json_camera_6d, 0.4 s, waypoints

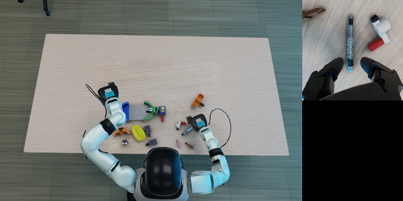R 236 146 1179, -5 30 95, -61 -77 21, 31, tips -12 62 127, -11 100 124, -47 42 56. L -178 -5 987, -2 31 95, -16 -94 30, 94, tips 19 25 124, 20 136 130, 46 40 54. Camera 1200, 1 -30 -95
{"right": {"position": [0.236, 0.146, 1.179], "rotation": [-0.795, 0.567, -0.216, -0.605, -0.767, 0.212], "gripper": 0.031, "thumb": [-0.012, 0.062, 0.127], "index": [-0.011, 0.100, 0.124], "middle": [-0.047, 0.042, 0.056]}, "left": {"position": [-0.178, -0.005, 0.987], "rotation": [-0.988, 0.142, -0.065, -0.155, -0.940, 0.302], "gripper": 0.094, "thumb": [0.019, 0.025, 0.124], "index": [0.020, 0.136, 0.130], "middle": [0.046, 0.040, 0.054]}}

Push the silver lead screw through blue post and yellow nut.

{"right": {"position": [0.244, 0.147, 1.180], "rotation": [-0.812, 0.545, -0.207, -0.582, -0.782, 0.225], "gripper": 0.037, "thumb": [-0.011, 0.063, 0.126], "index": [-0.011, 0.100, 0.124], "middle": [-0.047, 0.042, 0.056]}, "left": {"position": [-0.178, -0.004, 0.987], "rotation": [-0.989, 0.136, -0.054, -0.146, -0.941, 0.306], "gripper": 0.094, "thumb": [0.019, 0.025, 0.124], "index": [0.020, 0.136, 0.130], "middle": [0.046, 0.040, 0.054]}}
